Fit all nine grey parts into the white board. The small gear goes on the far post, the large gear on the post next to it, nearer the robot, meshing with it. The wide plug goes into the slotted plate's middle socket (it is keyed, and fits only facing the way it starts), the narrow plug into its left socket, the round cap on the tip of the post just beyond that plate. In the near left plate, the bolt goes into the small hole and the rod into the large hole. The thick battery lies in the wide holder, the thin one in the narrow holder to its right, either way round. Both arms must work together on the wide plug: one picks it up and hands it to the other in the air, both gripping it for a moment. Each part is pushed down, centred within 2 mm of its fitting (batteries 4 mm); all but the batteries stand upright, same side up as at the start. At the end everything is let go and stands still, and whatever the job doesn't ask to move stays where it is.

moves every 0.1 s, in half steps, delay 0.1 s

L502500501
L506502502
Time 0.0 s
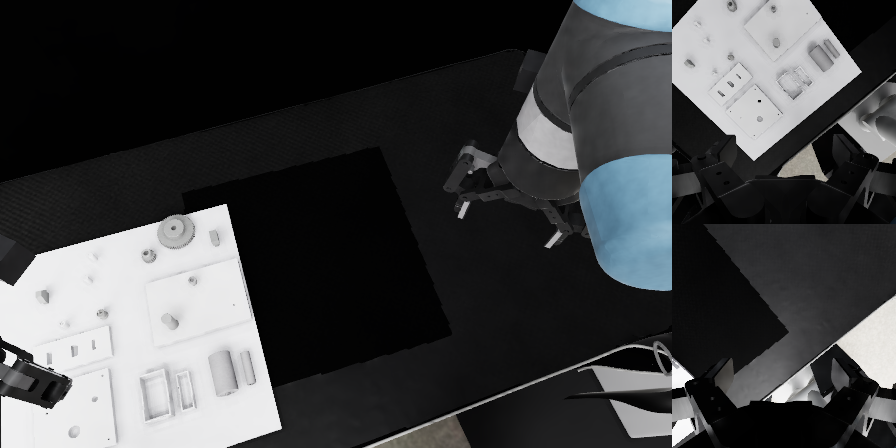C564 R549622308500600497593499463085 L432619269501600498592499460085

L514512502500492500500
L520524502500484500500
L529548501500476500500
L535562503500472500500
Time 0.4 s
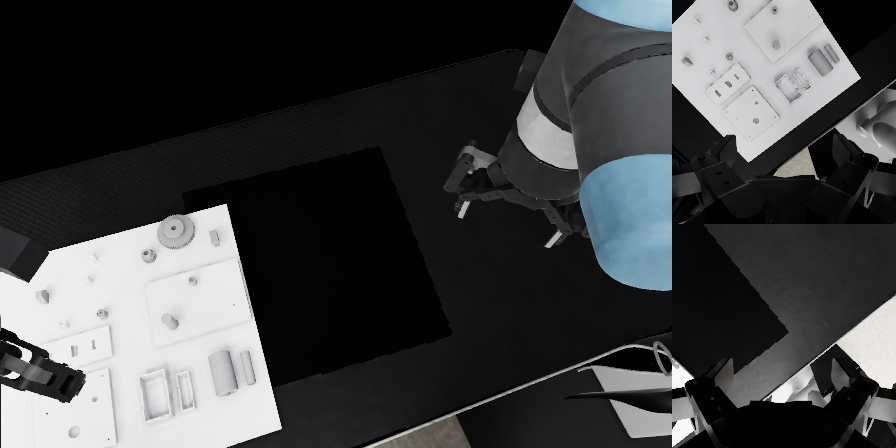C564 R549622308500600497593499463085 L434621270501600499594499466085

L545586504500466500500
L549598505500462500500
L551612504499460502500
L549614503499458502500
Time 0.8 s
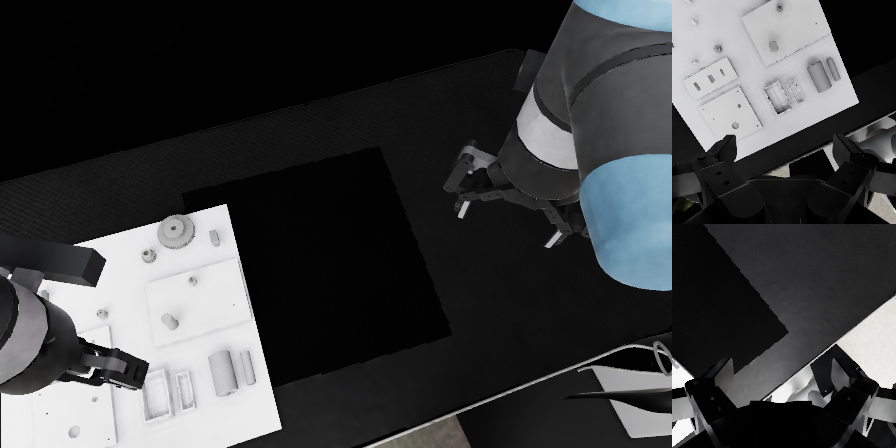C564 R549622308500600497593499463085 L442636271501600500599499488085

L549618503499458502500
L549618503500460500500
L546612502498464499500
L542606501498466499500
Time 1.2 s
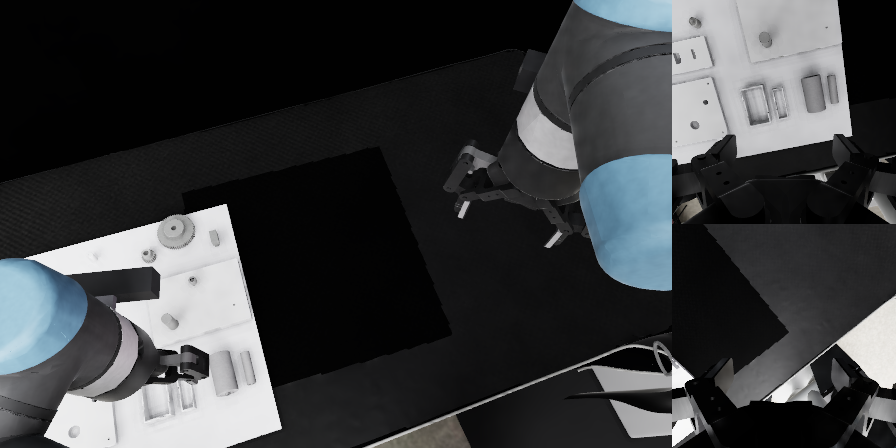C564 R549622308500600497593499463085 L450654272500600501599500511085

L532586500497472501500
L528572498499478502500
L516548497499486502500
L511534497499492502500
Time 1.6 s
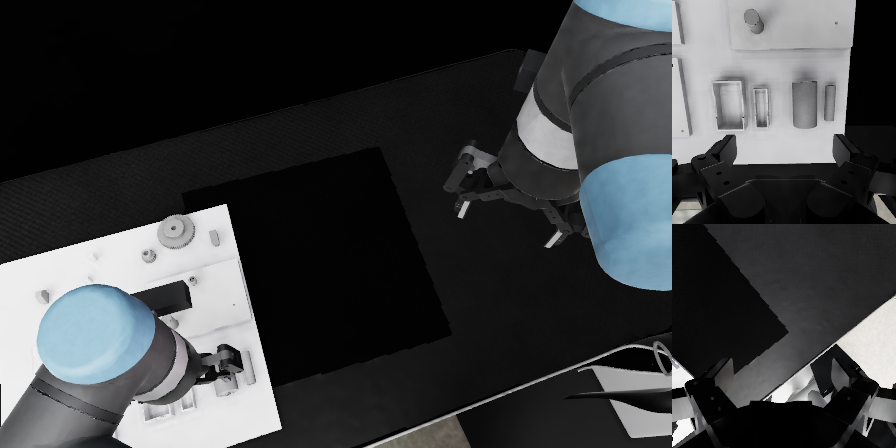C564 R549622308500600497593499463085 L457671273500600501595499531085

L503516497
L501510496
L497506495
L497506495
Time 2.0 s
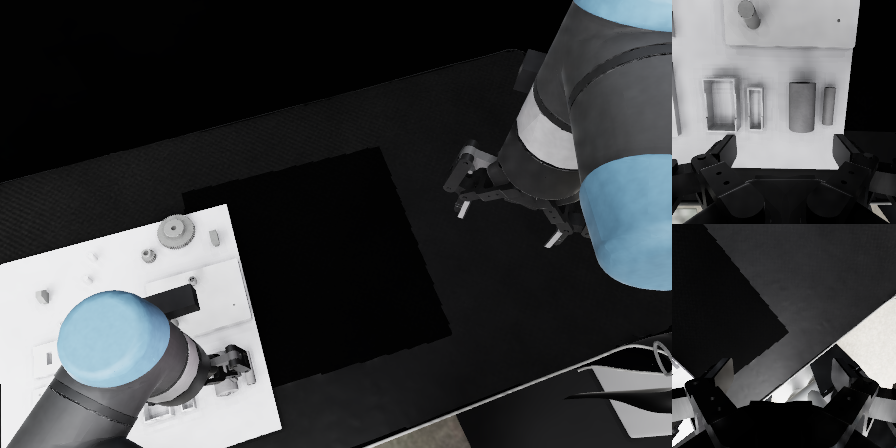C564 R549622308500600497593499463085 L459674274500600501594500533085

L497506495
L497506495
L499504497
hold
hold
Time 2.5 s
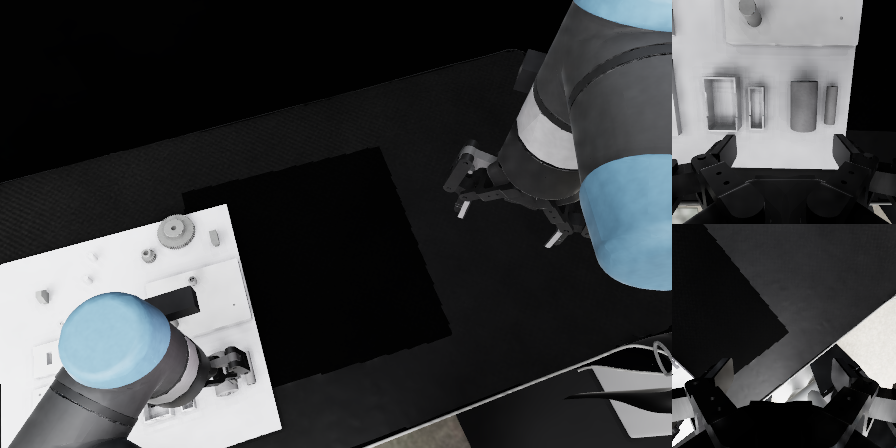C564 R549622308500600497593499463085 L458674273500600500594500533085

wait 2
L505502506498500499474
L508506513498500499474
L514518528500500500460
L518528537501500498468
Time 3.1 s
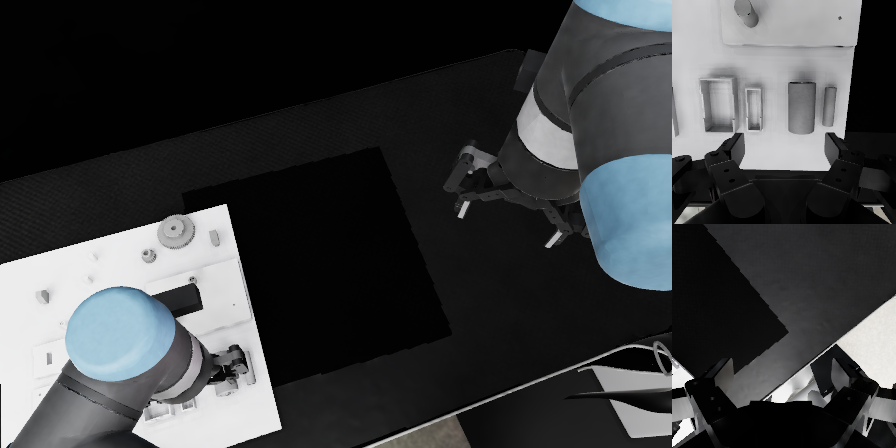C564 R549622308500600497593499463085 L459675274500600499594501533065

L518528535501500498480
L514522528500500500492
L508524515
L503534509
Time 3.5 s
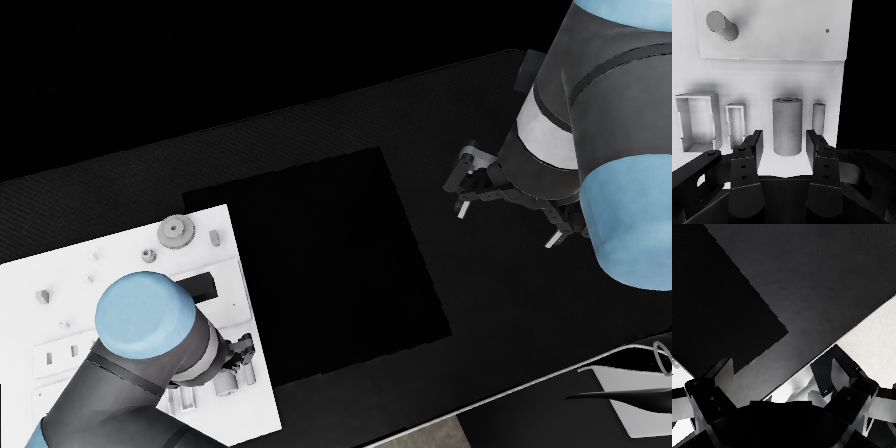C564 R549622308500600497593499463085 L462681280500600499595501533039

L501536503
L501532503
L500520500
L500510500
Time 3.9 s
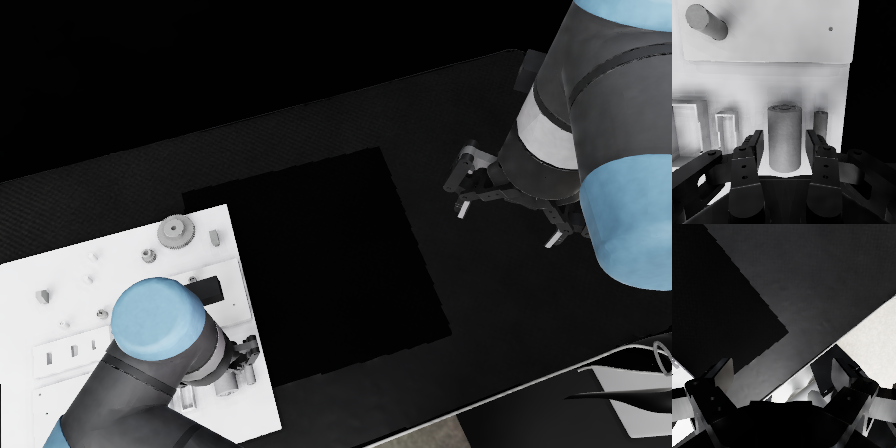C564 R549622308500600497593499463085 L462687280499600500595501533038

hold
hold
hold
hold
L500500500501500498461
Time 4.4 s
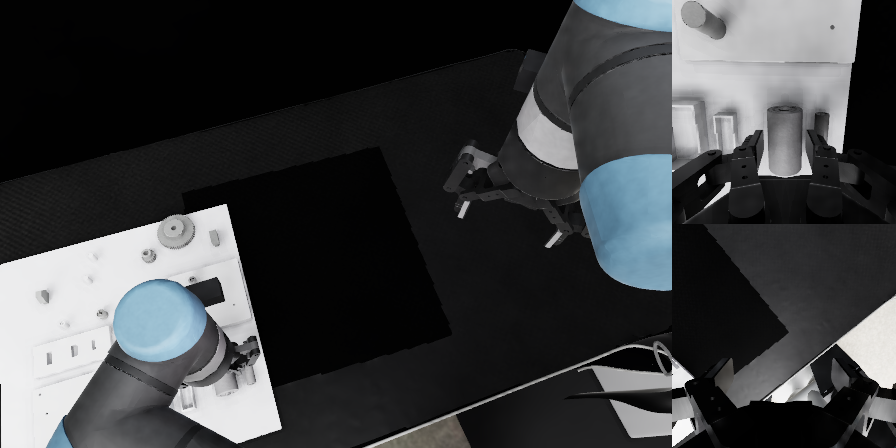C564 R549622308500600497593499463085 L462687280499600500595501533038

L500500500501500498461
L500500500500500500462
L501496498500500500470
L500498500500500500470
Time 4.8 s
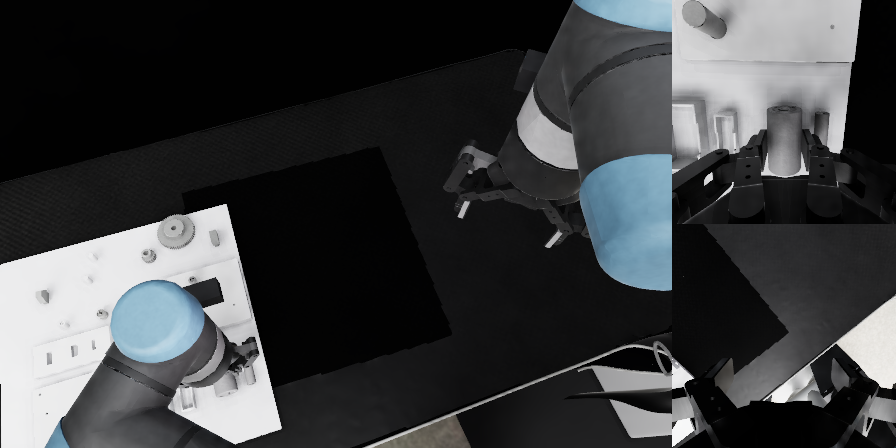C564 R549622308500600497593499463085 L462687280500600500595500533030

L500500500500500500470
L500500500
hold
hold
